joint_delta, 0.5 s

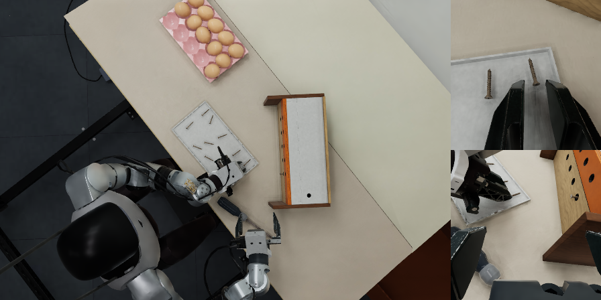R joints -7 -48 -10 -16 23 23 56, 282 -163 113, 50 71 -49, 85 -50 16, 82. L joints -32 -1 -36 -1 -46 43 65, 323 -31 22, 79 -4 -62, -5 -100 0, 18. Camera 288 -3 1221, 2 3 -100, 83 -56 0

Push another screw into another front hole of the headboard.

L493492494547524460485499
